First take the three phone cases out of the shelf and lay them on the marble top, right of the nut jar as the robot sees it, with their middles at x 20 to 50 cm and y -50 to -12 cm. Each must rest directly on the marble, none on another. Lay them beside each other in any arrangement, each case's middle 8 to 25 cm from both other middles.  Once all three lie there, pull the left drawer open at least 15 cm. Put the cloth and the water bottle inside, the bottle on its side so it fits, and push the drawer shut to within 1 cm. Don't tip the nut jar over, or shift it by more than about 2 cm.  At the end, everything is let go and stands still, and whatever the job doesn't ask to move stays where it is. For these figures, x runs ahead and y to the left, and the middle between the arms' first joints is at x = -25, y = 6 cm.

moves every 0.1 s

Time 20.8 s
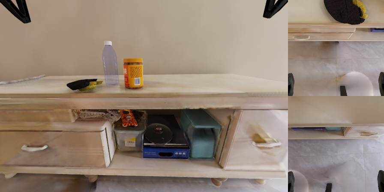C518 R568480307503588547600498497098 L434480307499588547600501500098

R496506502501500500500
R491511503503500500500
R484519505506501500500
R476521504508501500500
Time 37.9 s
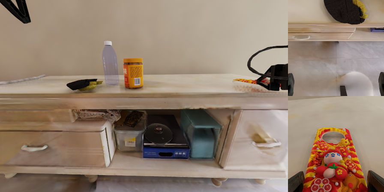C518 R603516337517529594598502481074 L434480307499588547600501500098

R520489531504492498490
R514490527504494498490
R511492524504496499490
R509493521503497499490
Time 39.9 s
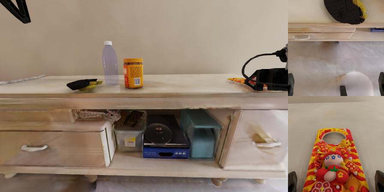C518 R609518351511524596599500489092 L434480307499588547600501500098

R503497503
R502499501
hold
hold
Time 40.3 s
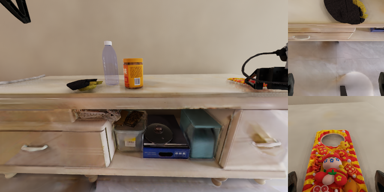C518 R609518351511524596599501488092 L434480307499588547600501500098

hold
R500494497
R499488494499499500500
R497476480498498500500
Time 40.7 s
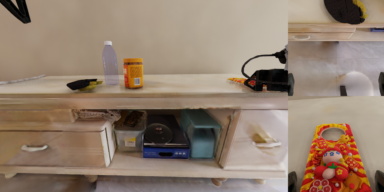C518 R609520350510530595599504488092 L434480307499588547600501500098

R494460467498497499500
R484457462500497499500
R475467462501497499500
R471488468499496501500
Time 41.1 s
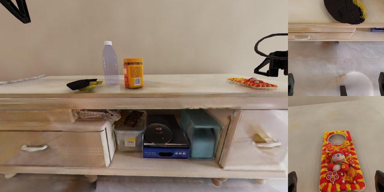C518 R605508341510532594599505487092 L434480307499588547600501500098

R466506472497498506468
R461512475497499508468
R456512477497500510485
R457512478497502510473
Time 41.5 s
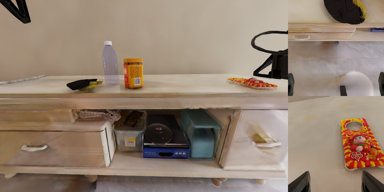C518 R593509335506536593599512489053 L434480307499588547600501500098

R460513478497504511473
R462516479496505511488
R463518480496506512500
R463520480496507512500
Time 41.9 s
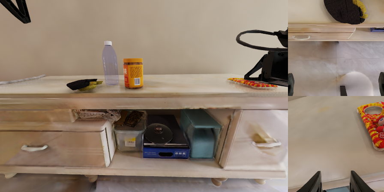C518 R579512330503539592597522487034 L434480307499588547600501500098

R465522481496507512500
R466523482496508513500
R467525483496508513500
R468525483496508513500
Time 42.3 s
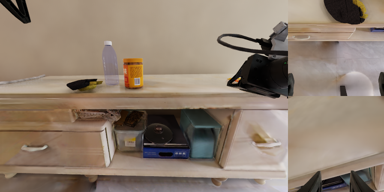C518 R567516327501542591594532485034 L434480307499588547600501500098

R470526484496509512500
R470525485496510512500
R472524486496510512500
R473523488497511512500
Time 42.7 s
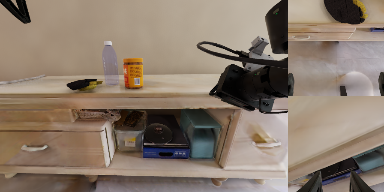C518 R551523324498547588588543479034 L434480307499588547600501500098

R473524489498511511500
R474528490497511511500
R476533489496511510500
R476533490497510509500
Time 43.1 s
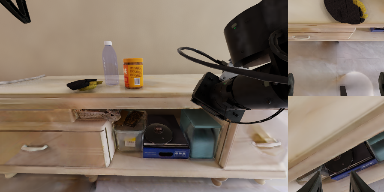C518 R538528324497548588582552475034 L434480307499588547600501500098

R478532491497510508500
R479533491498509508500
R479532492500509508500
R480532492500508507500
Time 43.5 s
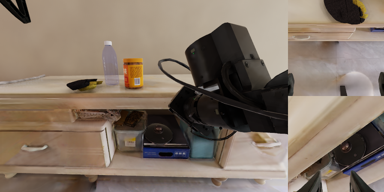C518 R526536324495546588575560473034 L434480307499588547600501500098

R481535492500507506500
R480533494501507506500
R481532495501506506500
R479528499503505506500
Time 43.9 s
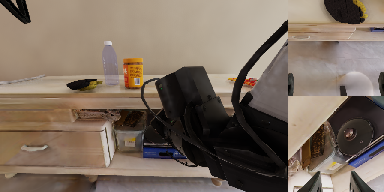C518 R516547323494545589570566472034 L434480307499588547600501500098

R476522506505505507500
R474521508506504507500
R475520511506504507500
R475520512505504507500
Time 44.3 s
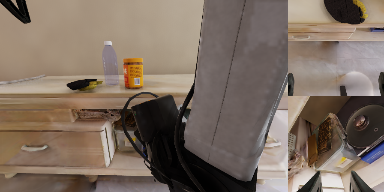C518 R504555326491539592563573475034 L434480307499588547600501500098

R475519513505503507500
R474517514505503508500
R474518516504502508500
R474516516504502508500
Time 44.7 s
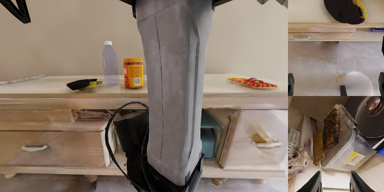C518 R493561332489533594556580478034 L434480307499588547600501500098

R473514518503501508500
R472513519503500508500
R473512520502499509500
R476511518501499507500
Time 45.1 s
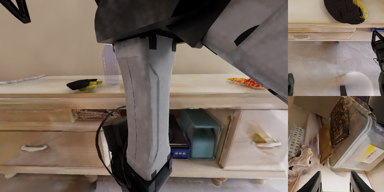C518 R484565339486528595548586481034 L434480307499588547600501500098

R479509515499498506500
R481507512498497504500
R484507509498496504500
R487507507499496503500
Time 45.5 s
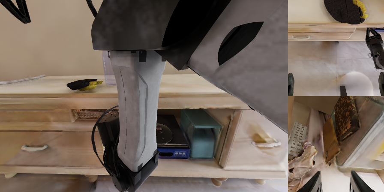C518 R477566345484527595542589482034 L434480307499588547600501500098

R491508505498496502500
R493508504498497500500
R494507504498497500500
R495506505498497500500
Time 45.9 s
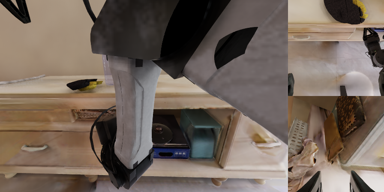C518 R473567347482527595540590482034 L434480307499588547600501500098

R495507504498497500500
R496506504498497501500
R499506503
R501507501
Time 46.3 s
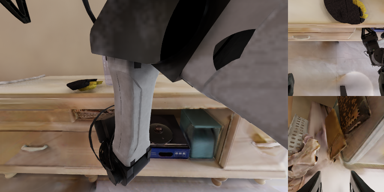C518 R471567348480527594539591482034 L434480307499588547600501500098

R502507501
R503507500
R503506500
R504506500
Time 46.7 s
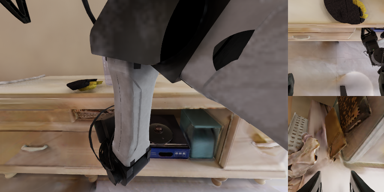C518 R471567348479527594538591482034 L434480307499588547600501500098

R503506500
R502505499
R503503500
R504502500
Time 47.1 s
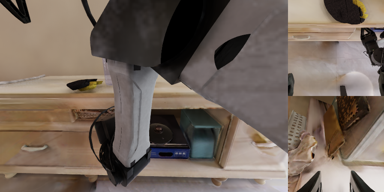C518 R470568347478528593539590482034 L434480307499588547600501500098

R503502500
R503502499
R502501499
R502502499
R502501499
R501501499
R501502499
R501501499
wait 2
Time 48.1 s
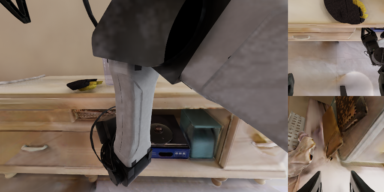C518 R471569347478529593540590482034 L434480307499588547600501500098

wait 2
R499500502501501502500
R498500505501501505500
R495500512503502511500
R491496520505503518500
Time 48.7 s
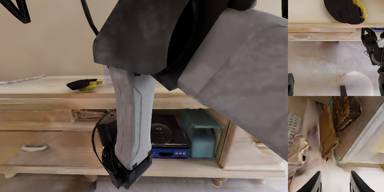C518 R472571348478528594538591482034 L434480307499588547600501500098

R486492527506504524500
R484489527506504526500
R486488520504503522500
R488490517504502520500
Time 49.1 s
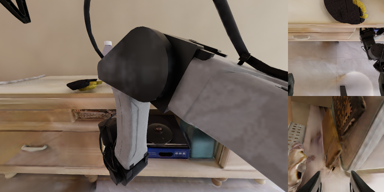C518 R469572354478521595520597484034 L434480307499588547600501500098

R488490517504502519500
R489491517504502517500
R491491514504501514500
R492491512504500512500
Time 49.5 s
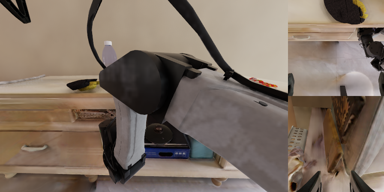C518 R468573358478517596509598485034 L434480307499588547600501500098

R493493511504500510500
R493495511504500509500
R493494509503500508500
R493493508503500507500
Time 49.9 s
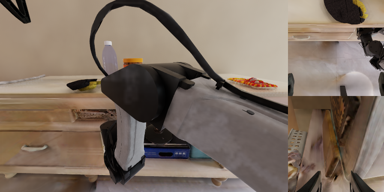C518 R468574359479515597505599486034 L434480307499588547600501500098

R494493508503500506500
R494494507503499506500
R495494506502499505500
R495494505502499505500
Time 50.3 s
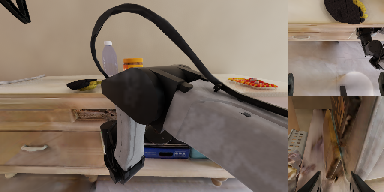C518 R467574360478514597504599487034 L434480307499588547600501500098

R495494505502500505500
R495494505502500505500
R495494505502500505500
R496494504501500504500
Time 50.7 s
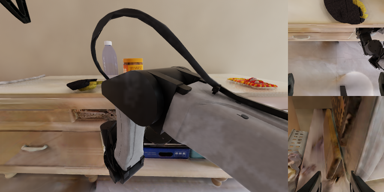C518 R467574360478513597502599487034 L434480307499588547600501500098

R497494503501500503500
R498495502
R499496501
R499497501
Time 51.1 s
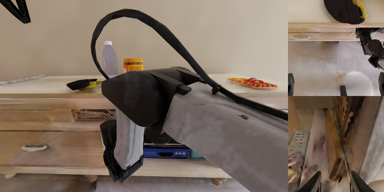C518 R466573361478512597500599488034 L434480307499588547600501500098

R499497501
R499497500
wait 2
R500499503
R500499505499500499500
R501499510498500499500
R501501512497499499500
R500498511
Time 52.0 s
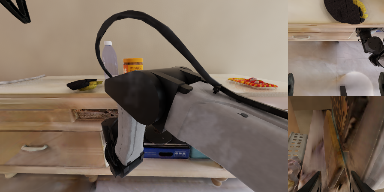C518 R467573364478514597501599486034 L434480307499588547600501500098

R499497510498499500500
R499499508
R499499508497500500500
R500499507
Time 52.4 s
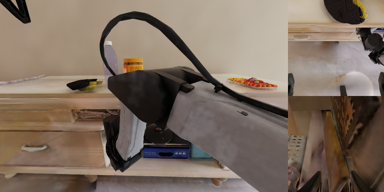C518 R467573367478515596501599485034 L434480307499588547600501500098

R500500508497500500500
R501500508497499499500
R501500506
R502500503
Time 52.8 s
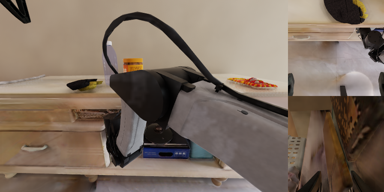C518 R466573368478517596501599483034 L434480307499588547600501500098

R502500502
R502501501
R502500501
R502501501
hold
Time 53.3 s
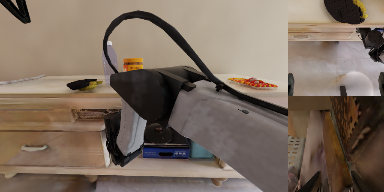C518 R466573369477517596502598483034 L434480307499588547600501500098

hold
hold
hold
hold
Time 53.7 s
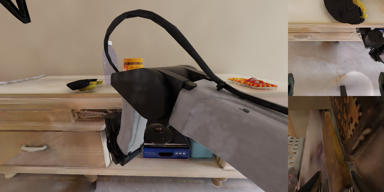C518 R466573369477518596502598482034 L434480307499588547600501500098

hold
R501500500501501501491
R501499500503501503491
R500498500505501504486
R498499498506501505490
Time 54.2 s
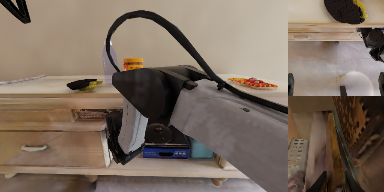C518 R467571370477515596498599484018 L434480307499588547600501500098

R498504497504500503479
R498509497502500501483
R498510497501500500489
R498510497501500500489
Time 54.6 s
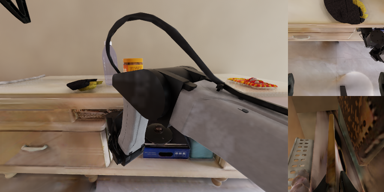C518 R467570370477512597496599487011 L434480307499588547600501500098

R498511497501500499489
R498507496501501500490
R499504495501501501490
R501498494502502504490
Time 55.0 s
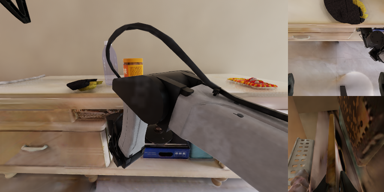C518 R467570370477510597494599489011 L434480307499588547600501500098

R501492492503503506490
R500489492503503506490
R499491491502502505490
R498493491501501504490
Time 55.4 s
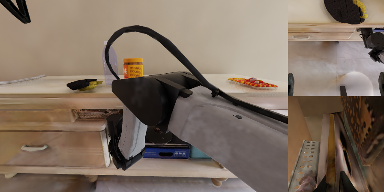C518 R468569369479506598488599492011 L434480307499588547600501500098

R497494493
R497494494
R497493494
R497493494
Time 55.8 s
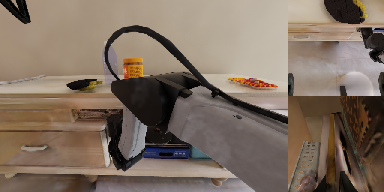C518 R468569369479506598487599491011 L434480307499588547600501500098

R497493494
R496492496
R497491499
R498490501
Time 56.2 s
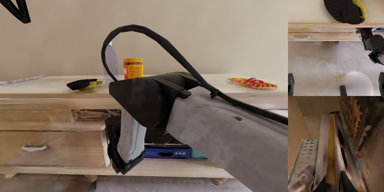C518 R468570367479506598487599491011 L434480307499588547600501500098

R499490502
R499490502
R499490502
R498491502
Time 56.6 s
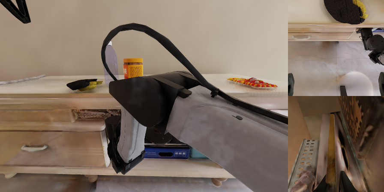C518 R468569367479506598487599491011 L434480307499588547600501500098

R499492502
R499496501
hold
hold
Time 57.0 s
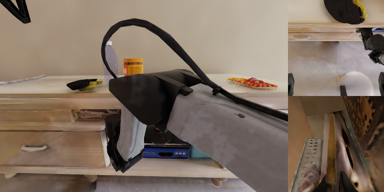C518 R467568367479505598486599492011 L434480307499588547600501500098

hold
R505496498501501499490
R510491496501502498490
R521487489501504496490
R529483485500506494490
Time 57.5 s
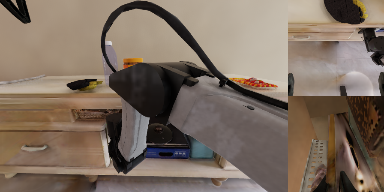C518 R471564364481504598486599493011 L434480307499588547600501500098

R530485486500506493490
R531490482498506492490
R531496476496506492490
R530500474495506492490
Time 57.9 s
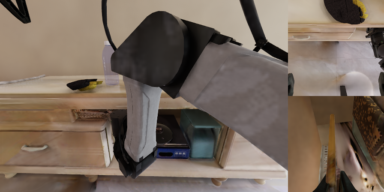C518 R479560358485506599490599492011 L434480307499588547600501500098

R528500471494505494490
R524500467492503495490
R520500466492502497490
R520497467491501499490
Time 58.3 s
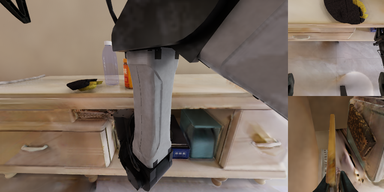C518 R488557346489515598495599485011 L434480307499588547600501500098

R523497467490501499490
R524495468490501499490
R524492470490500500490
R525491469489499499490
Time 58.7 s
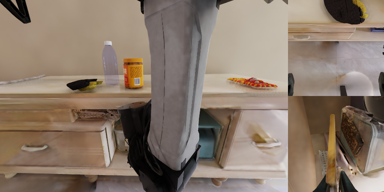C518 R496553336490526596497597474011 L434480307499588547600501500098

R524492471490499500490
R522490472490497501490
R523492472489497500490
R522492473489496500490
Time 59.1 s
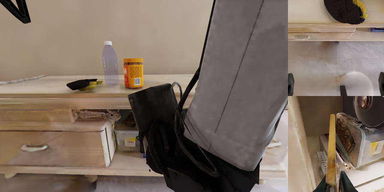C518 R504547326489535593499593464011 L434480307499588547600501500098

R522489474490496501490
R524490473489497501490
R524491474489497500490
R526485471489497501490
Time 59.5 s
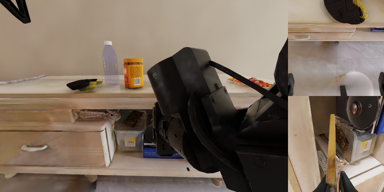C518 R513540316487546588501589454011 L434480307499588547600501500098

R530482467488497501490
R532475465491497502490
R530471466493497503490
R529470470495497502490
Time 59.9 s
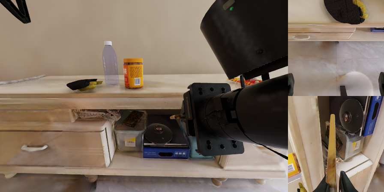C518 R526530303487554583501584446011 L434480307499588547600501500098

R529467474498498502490
R527456484503498502490
R526445492508497503490
R527441501512496502490
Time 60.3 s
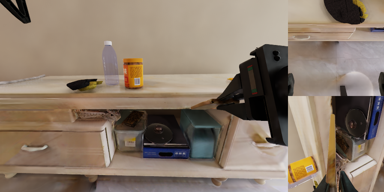C518 R539516297488548587494587451011 L434480307499588547600501500098

R527445504512495501490
R526453513512494500490
R524458521512492501490
R518470529511490500490
